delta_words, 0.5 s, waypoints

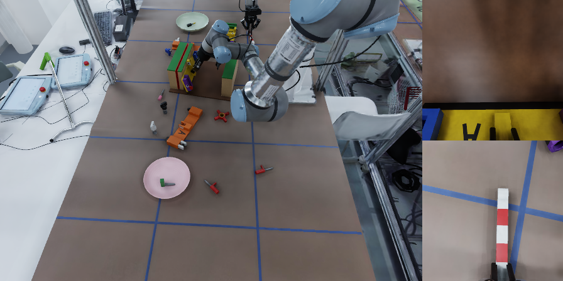R 255 1003 1591, 4 96 -27, -99 0 -14, 14. L -99 952 1158, -47 88 10, -21 0 -98, 21. Camera 1026, 0 82 58, 100 0 0

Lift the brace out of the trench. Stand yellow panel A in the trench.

R right 0 open 20 L right 0 tipaway 0 open 19
